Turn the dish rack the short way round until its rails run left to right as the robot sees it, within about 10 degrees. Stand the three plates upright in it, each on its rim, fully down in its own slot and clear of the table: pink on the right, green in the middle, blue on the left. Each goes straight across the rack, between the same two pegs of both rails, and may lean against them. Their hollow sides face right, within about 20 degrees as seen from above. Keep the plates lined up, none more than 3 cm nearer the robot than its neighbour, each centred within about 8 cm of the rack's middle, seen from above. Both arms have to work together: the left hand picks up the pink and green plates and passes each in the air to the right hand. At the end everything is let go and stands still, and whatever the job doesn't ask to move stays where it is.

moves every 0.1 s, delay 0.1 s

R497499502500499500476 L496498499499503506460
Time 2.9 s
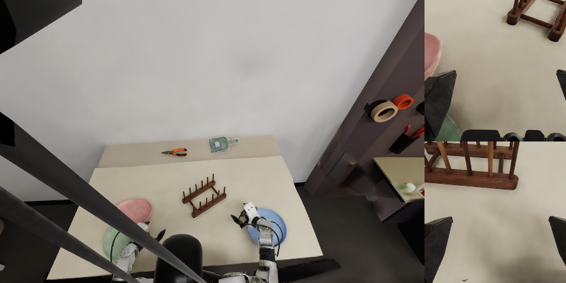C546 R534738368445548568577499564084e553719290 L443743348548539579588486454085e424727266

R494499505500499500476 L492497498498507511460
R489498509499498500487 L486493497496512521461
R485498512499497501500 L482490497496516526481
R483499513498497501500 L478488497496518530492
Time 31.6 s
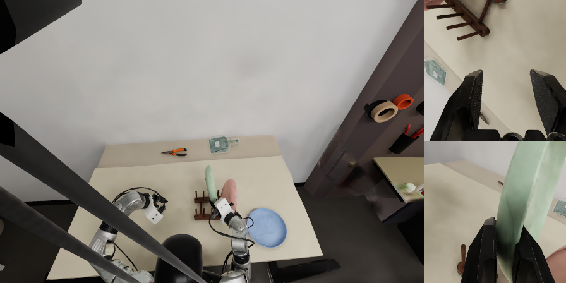C546 R501702362440520577577490563010e533727300 L451713358541584534433554449038e412687304

R503498499494502516491
R497498498498499507491
R493498497500497502491
R490498496501495499491
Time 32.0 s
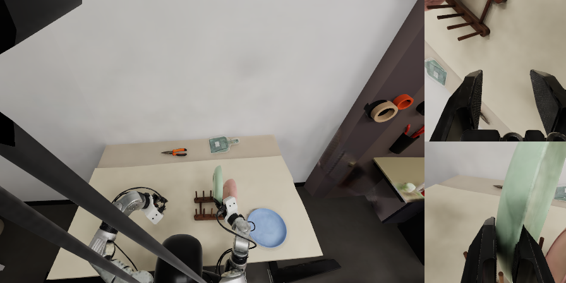C546 R506702364443516581582510556010e528729300 L452712358541584534433554449038e412687304

R489498496501495499491
R489498496501495499491
R489497496502495499491
R490497497502495499491
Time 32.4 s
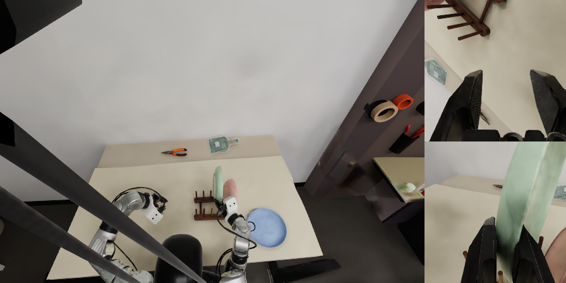C546 R506702364443516581582510556010e528729300 L451712358541584534433554449038e412687304

R493498498502497500491
R497499499
hold
hold
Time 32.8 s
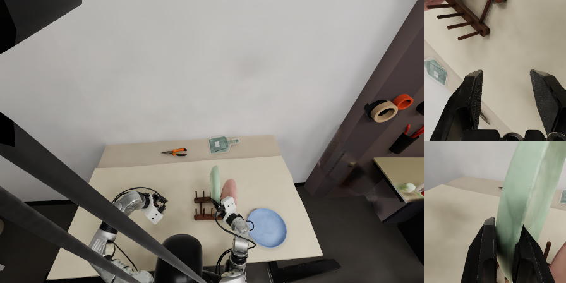C546 R503701363440514579580509559010e528729300 L451712358541584535433554449038e412687304

hold
R500505499499501499491
R500509499499501498491
R501516499498502497491
R502521500498503496491
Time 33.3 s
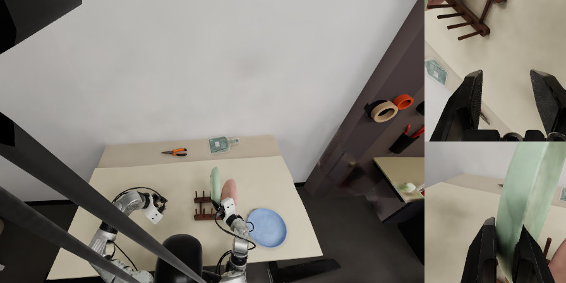C546 R503703362440516579580509559010e528730298 L451712358541584535433554449038e412687304

R503524501497503497492
R504524501498502498492
R504525502
R504527502499501499491
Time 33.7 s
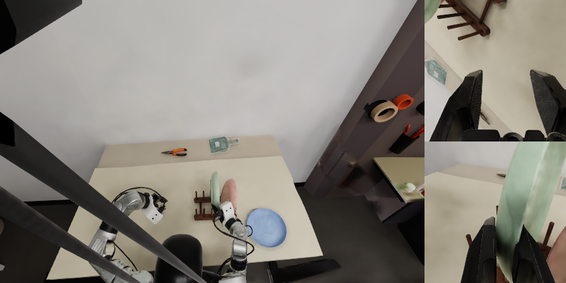C546 R504712362442521579581508558010e528732292 L451712358541584535433554449038e412687304

R503527502
R501527501
R500524501
R500519502
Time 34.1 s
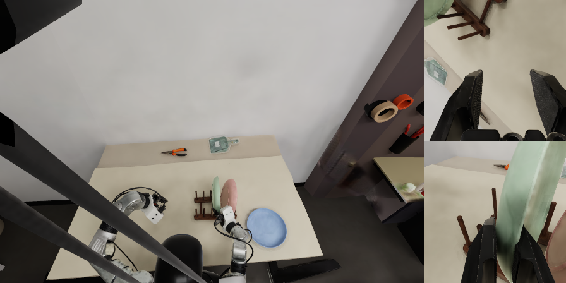C546 R505722362443522579582509556010e527734285 L451712358541584535433554449038e412687304

R500514501500500499492
R500513501
R500508500
R500504500
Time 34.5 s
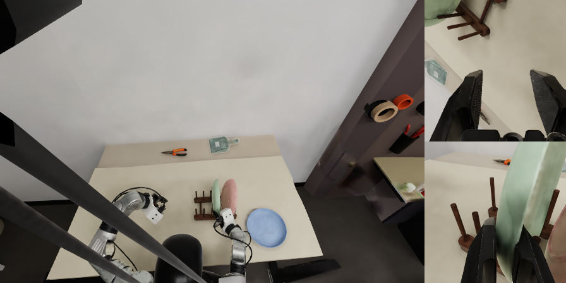C546 R505727362443522579582507557010e527734282 L451712358541584535433554449038e412687304

R501504500
R501504500
R501503499
R501503499
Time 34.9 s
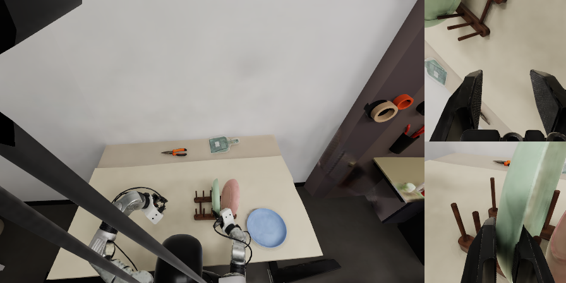C546 R505727362443521579582507557010e526734282 L451712358541584535433554449038e412687304

R500503499
R500502499
R500502499
R500502499
R501502500
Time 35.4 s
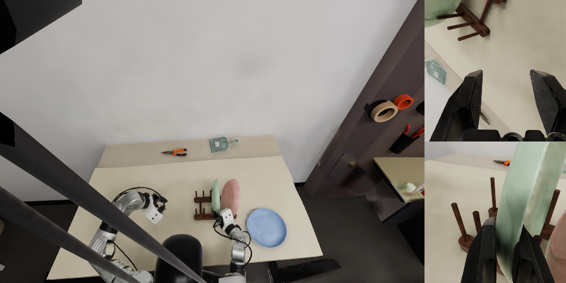C546 R505727362443521580582507557010e526734282 L451712358541584535433554449038e412687304

R500502500
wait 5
R500502500499500501514
R500501500499500501511
R500500500500500500508
R500493501
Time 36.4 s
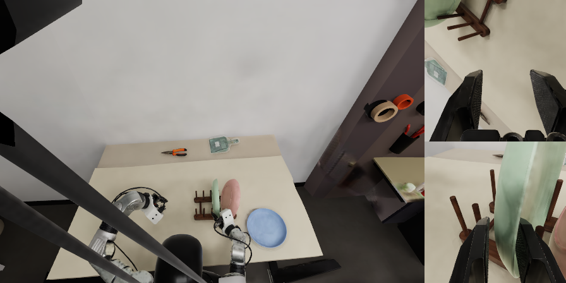C546 R505729362443524579582510556019e526734282 L451712358541584535433554449038e412687304

R500493501
R500494501
R504495494
R508494488
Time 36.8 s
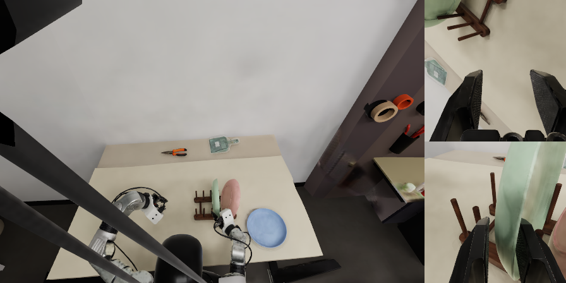C546 R505728362443523579582509556019e527734281 L451712358541584535433554449038e412687304

R516497477499498494500
R520500470498497489500
R523505468497495478513
R523507469496493472513
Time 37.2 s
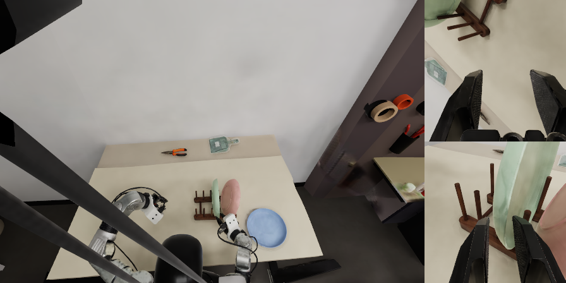C546 R510728354444529578581500558022e532733276 L451712358541584535433554449038e412687304

R530510470495492467507
R534513470495492466500
R545512470496493465500
R552511471497493465500
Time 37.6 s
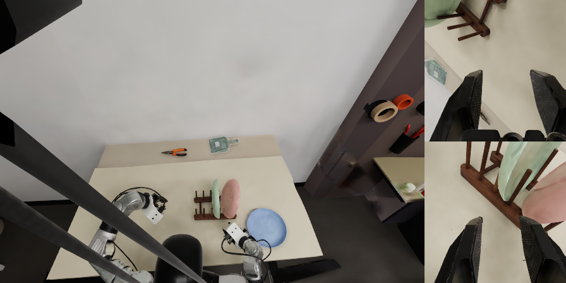C546 R521734341454556568566470569032e546725267 L451712358541584535433554449038e412687304

R560510472497493464500
R566510472497493464500
R569509472497493463500
R570508472497493463500
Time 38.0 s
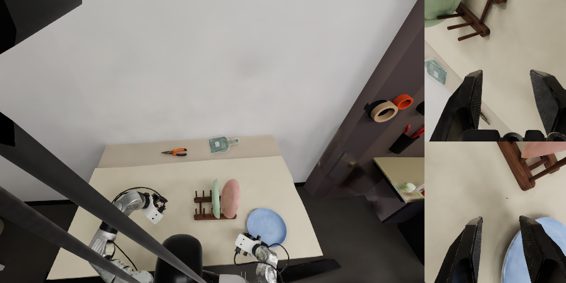C546 R541740331474573563540449576032e553715257 L451712358541584535433554449038e412687304

R569508472497493464500
R568507473497494465500
R553504479498496473500
R540501485499498481500
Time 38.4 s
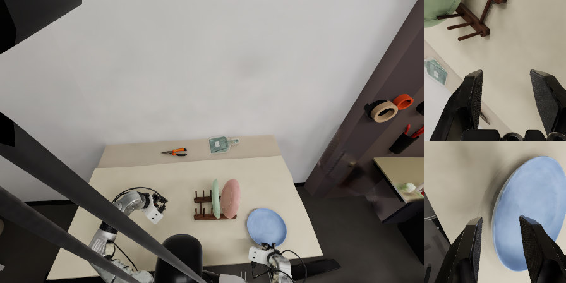C546 R559745324495580560514441580032e555708252 L451712358541584535433554449038e412687304

R525498491499500489500
R517497494499502494500
R512497496500503497500
R511497497500503498500
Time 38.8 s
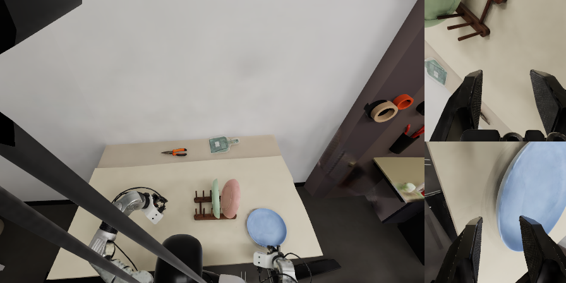C546 R565746322502580559505441580032e555706250 L451712358541584535433554449038e412687304

R511497497500503498500
R511497496500503498500
R509498497500502498500
R505498499
